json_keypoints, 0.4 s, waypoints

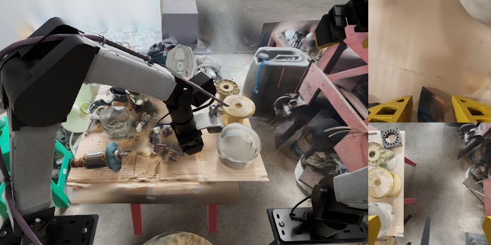R 275 -351 321, 48 1 -88, 1 -100 -1, 94. L 238 -31 18, 5 -22 -97, -97 -26 1, 35. Camera -150 11 551, 67 -3 -75, -4 -100 1
{"right": {"points": [217.6, -352.2, 425.8, 275.0, -293.9, 321.1, 275.6, -407.9, 320.0]}, "left": {"points": [231.9, -4.5, 134.7, 211.7, -38.5, 18.1, 264.9, -24.2, 17.7]}}

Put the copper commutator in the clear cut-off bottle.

{"right": {"points": [217.6, -352.2, 425.9, 275.1, -293.8, 321.3, 275.7, -407.8, 320.2]}, "left": {"points": [231.5, -4.3, 135.0, 220.7, -36.3, 18.3, 256.9, -26.6, 18.3]}}
